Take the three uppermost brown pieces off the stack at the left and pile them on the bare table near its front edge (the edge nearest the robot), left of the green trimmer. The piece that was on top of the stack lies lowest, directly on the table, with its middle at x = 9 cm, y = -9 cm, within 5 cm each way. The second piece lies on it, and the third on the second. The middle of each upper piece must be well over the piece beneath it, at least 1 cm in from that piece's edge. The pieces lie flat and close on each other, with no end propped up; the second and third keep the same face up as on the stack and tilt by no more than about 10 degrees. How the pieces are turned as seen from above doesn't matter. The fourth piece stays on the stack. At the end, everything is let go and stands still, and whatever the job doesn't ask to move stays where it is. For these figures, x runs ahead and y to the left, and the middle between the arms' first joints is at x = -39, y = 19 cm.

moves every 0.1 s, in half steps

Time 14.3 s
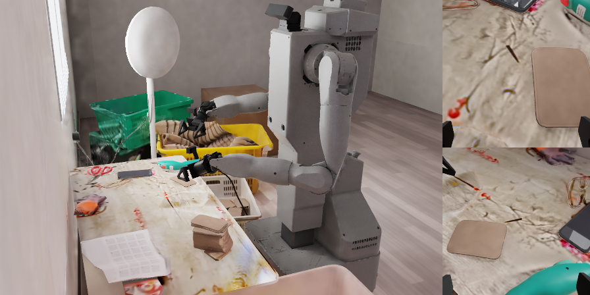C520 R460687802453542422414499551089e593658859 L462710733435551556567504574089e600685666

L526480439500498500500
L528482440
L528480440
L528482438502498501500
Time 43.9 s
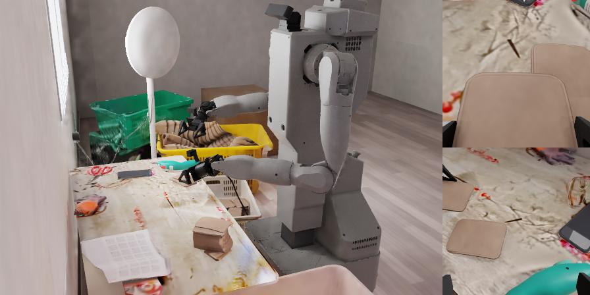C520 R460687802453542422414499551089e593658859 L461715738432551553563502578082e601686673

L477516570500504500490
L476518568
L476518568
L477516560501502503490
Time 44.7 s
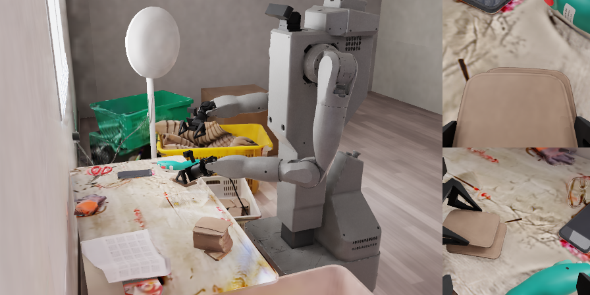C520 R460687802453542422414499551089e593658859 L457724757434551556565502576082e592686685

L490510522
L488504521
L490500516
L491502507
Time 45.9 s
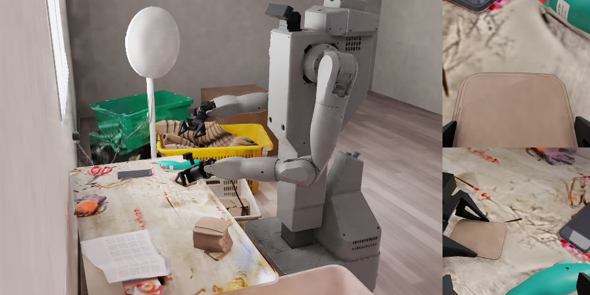C520 R460687802453542422414499551089e593658859 L455727762434549556566503575082e589685686

hold
hold
hold
L501500498501502498514
L501500498501502498509
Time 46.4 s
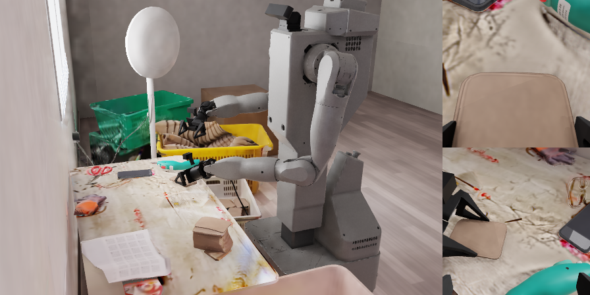C520 R460687802453542422414499551089e593658859 L455728762434550556566503575085e589685686

L499496497498500499507
L498488499
L502468501
L504448499
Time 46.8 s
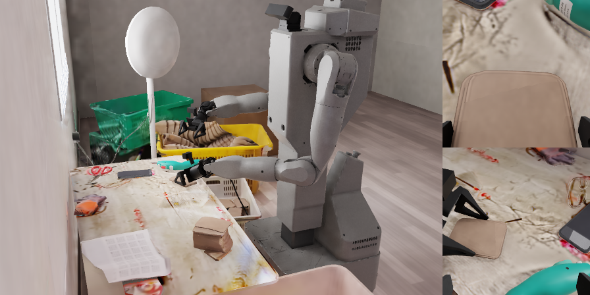C520 R460687802453542422414499551089e593658859 L455725761434551555566503575089e589685685

L510436497
L513438492e511502474
L524448485e520504469
L529454478
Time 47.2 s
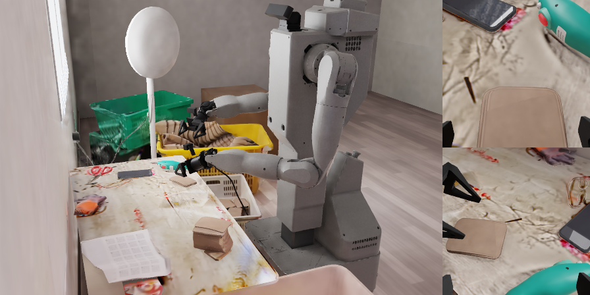C520 R460687802453542422414499551089e593658859 L457714757434551555566504575089e591686681

L522472491
L513490505
L506498506
L504496508
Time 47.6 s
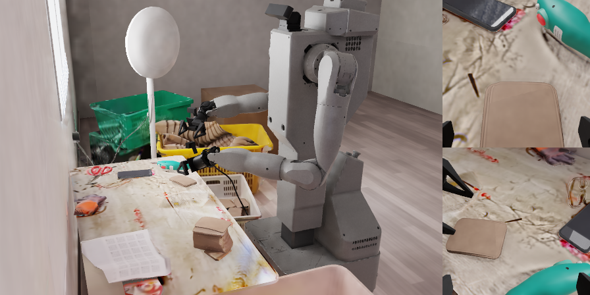C520 R460687802453542422414499551089e593658859 L459712756434551555566504575089e593686679

L504496508
L504496508
L502498505
L502498505
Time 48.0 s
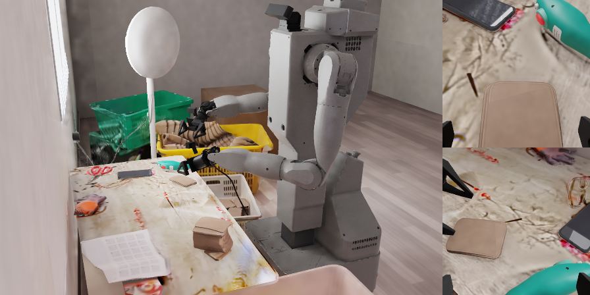C520 R460687802453542422414499551089e593658859 L459712756434551555566504575089e593686679

L501498503
hold
hold
hold
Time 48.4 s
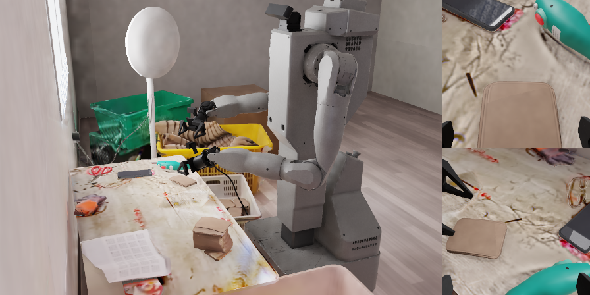C520 R460687802453542422414499551089e593658859 L460712756434551555566504575089e593686679

hold
hold
hold
hold
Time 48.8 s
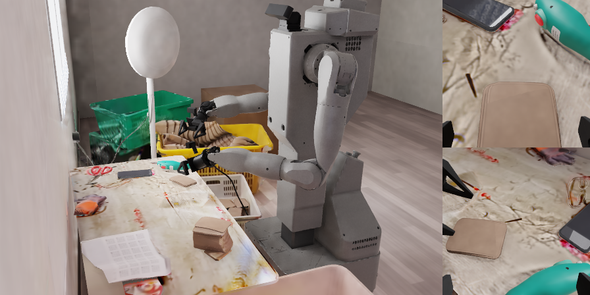C520 R460687802453542422414499551089e593658859 L460712756434551555566504575089e593686679

done
